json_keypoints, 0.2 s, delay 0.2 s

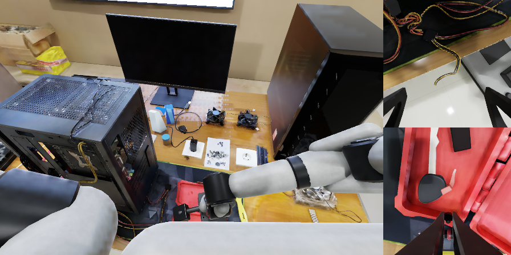R 274 -1 43, 0 -1 -100, 99 17 -1, 9. L 183 398 91, 42 -29 -86, -57 -82 0, 89. Base. Camera 64 57 678, 70 0 -72, 1 -100 0
{"right": {"points": [274.3, 0.8, 162.5, 259.5, -3.3, 42.6, 288.3, 1.6, 42.5]}, "left": {"points": [132.9, 432.5, 195.0, 151.8, 353.5, 91.3, 213.6, 442.7, 91.4]}, "base": [0.0, 0.0, 0.000]}

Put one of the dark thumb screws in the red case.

{"right": {"points": [272.1, 4.5, 153.1, 259.5, 0.2, 33.1, 284.4, 4.4, 33.0]}, "left": {"points": [132.9, 432.4, 195.0, 151.3, 352.9, 91.3, 214.0, 443.3, 91.4]}}
